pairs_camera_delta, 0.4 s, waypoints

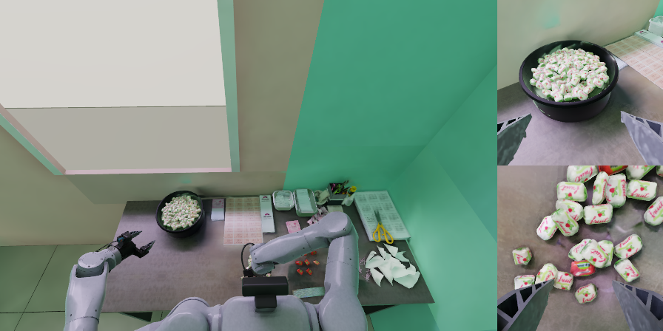R 45 518 1085, -1 63 77, 97 -19 17, 53. L -463 329 1043, 39 -19 90, 87 40 -30, 83. Camera 1220, 1 -63 -77

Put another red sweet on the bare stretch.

R: position x=+0 y=+9 z=+11 rotation rx=+0.0 ry=+0.1 rz=-0.1 grip=-9
